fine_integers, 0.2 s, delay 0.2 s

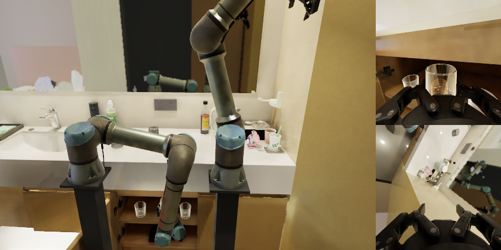R 276 -603 1254, 70 -11 -71, 63 55 54, 88. L 362 26 142, 92 36 -17, 36 -93 0, 76. Camera -884 -186 1156, 94 5 -35, 5 -100 0
27625,-60291,125447,11711,20721,3424,8759,36240,2587,14244,-21989,-4127,-18495,7585

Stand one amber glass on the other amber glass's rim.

27613,-60301,125433,11698,20722,3424,8760,38711,3473,14296,-21981,-4103,-18494,5021
